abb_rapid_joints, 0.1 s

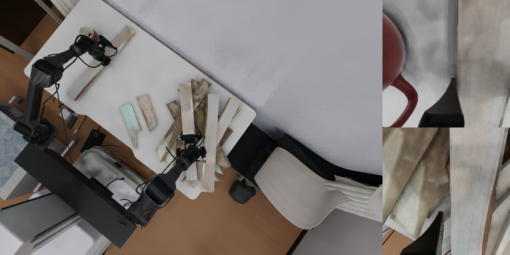R joints -7 119 -61 3 35 -48, 340 -334 113, 0 2 -100, 65 -76 -1, 91. L joints 9 151 -107 2 49 9, 466 367 24, -1 0 -100, -6 -100 0, 65. Camera 356 -325 1443, 7 5 -100, 59 -81 0
T_ROB_R: MoveAbsJ [-6.9,118.6,-60.7,3.0,35.1,-48.4], vmax, fine, tool0;
T_ROB_R: g_MoveTo 90.9;
T_ROB_L: MoveAbsJ [8.6,150.9,-106.5,1.7,48.9,8.9], vmax, fine, tool0;
T_ROB_L: g_MoveTo 64.9;

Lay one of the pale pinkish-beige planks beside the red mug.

T_ROB_R: MoveAbsJ [-6.9,120.6,-59.8,3.1,32.6,-48.5], vmax, fine, tool0;
T_ROB_R: g_MoveTo 90.0;
T_ROB_L: MoveAbsJ [8.9,151.8,-106.0,1.6,46.5,8.2], vmax, fine, tool0;
T_ROB_L: g_MoveTo 24.9;
